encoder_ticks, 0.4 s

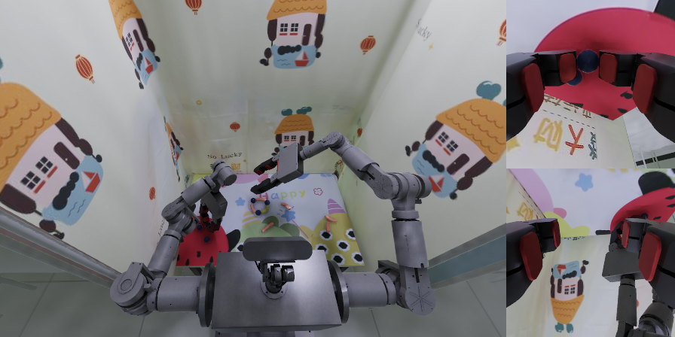R joints 30 91 103 45 33 67 93, 537 27 283, 10 67 -74, -99 15 -1, 106. L joints 7 97 -24 -53 -70 123 -2, 403 304 40, -18 24 -95, -83 -55 2, 14. Camera -124 56 1162, 65 -1 -76, -2 -100 0
2393,3079,3220,2561,2421,2809,3108,106,2123,3151,1777,1443,1249,3448,2023,14

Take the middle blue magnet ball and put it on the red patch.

2393,3084,3219,2562,2420,2807,3112,106,2139,3146,1783,1432,1257,3437,2020,5
